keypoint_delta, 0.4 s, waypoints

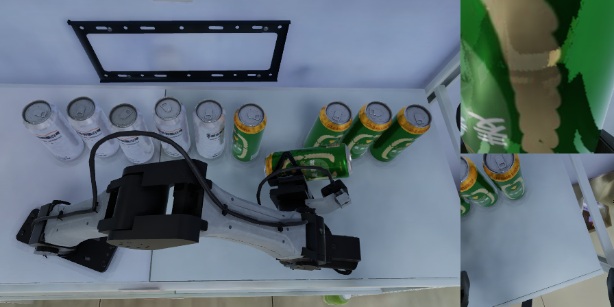R 410 404 175, 13 88 45, 96 1 -29, 98. L 149 609 261, 8 18 98, 42 89 -19, 66. Camera 713, 4 90 43, 100 -4 0

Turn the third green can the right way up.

R500500500495500501504500499 L504452504447450515553520489
